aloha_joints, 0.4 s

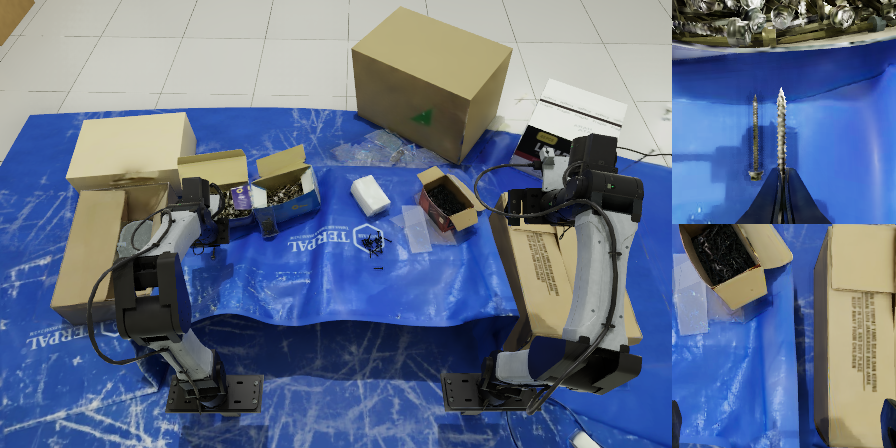R joints -14 78 99 -83 -6 -11, 282 -360 304, 48 0 -88, -2 -100 -1, 98. L joints 6 95 62 -36 -1 0, 366 349 68, 35 6 -93, 10 -99 -3, 3. Camera -185 32 988, 54 0 -84, 0 -100 -1
[0.101, 1.655, 1.088, -0.636, -0.024, 0.008, 0.03, -0.238, 1.358, 1.731, -1.450, -0.111, -0.187, 1.00]

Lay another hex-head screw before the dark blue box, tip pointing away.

[0.115, 1.722, 1.012, -0.497, 0.012, 0.030, 0.00, -0.238, 1.358, 1.731, -1.450, -0.111, -0.187, 1.00]
